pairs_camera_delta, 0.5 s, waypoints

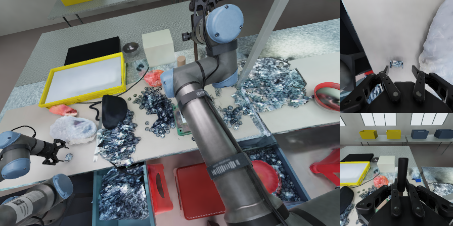R 107 -335 585, -7 -43 90, 98 -20 -2, 26. L -647 256 832, 12 48 87, 8 -88 47, 72. Camera 822, -12 -48 -87

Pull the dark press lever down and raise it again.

R: position x=+1 y=+4 z=-11 rotation rx=+0.1 ry=-0.1 rz=-0.1 grip=+39 | L: position x=+0 y=+0 z=+0 rotation rx=+0.0 ry=+0.1 rz=+0.0 grip=-1
